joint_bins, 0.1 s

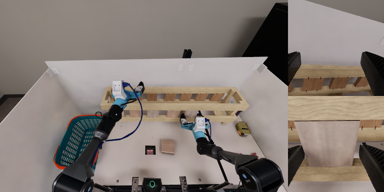R joints 15 87 -25 24 -48 -13, 407 -237 307, 98 -1 -21, -1 -100 0, 87. L joints -18 82 -73 -44 1 28, 469 140 539, 95 -30 -10, -26 -93 27, 94. Camera -49 71 1009, 67 1 -74, -1 -100 -2

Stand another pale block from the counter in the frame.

132 118 136 132 132 124 255 128 128 128 128 128 128 255
